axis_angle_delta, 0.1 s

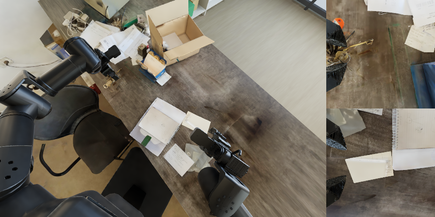R 420 -151 159, 35 19 -92, 94 -10 34, 50. L 488 512 54, 24 5 -97, -34 -93 -13, 32. Camera 251 -11 813, 26 17 -95, 53 -85 0

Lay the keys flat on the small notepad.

right position: 0.0 0.0 0.0; rotation: -0.86 -0.14 -0.49 0.1; gripper: 5.0
left position: -1.0 -3.0 2.0; rotation: -0.01 -0.01 -1.00 7.4; gripper: 0.2
